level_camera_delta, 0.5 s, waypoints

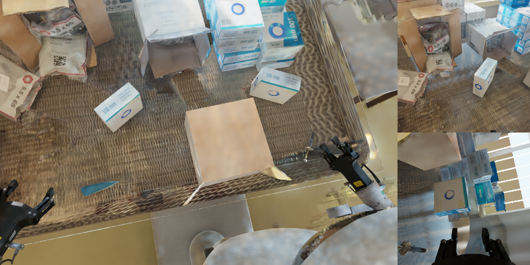R 458 717 155, -56 8 83, 16 -97 20, 40. L -279 626 23, 16 58 79, 98 0 -20, 69. Camera 855, 11 96 25, 99 -12 0

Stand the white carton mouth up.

R409534365507463506499
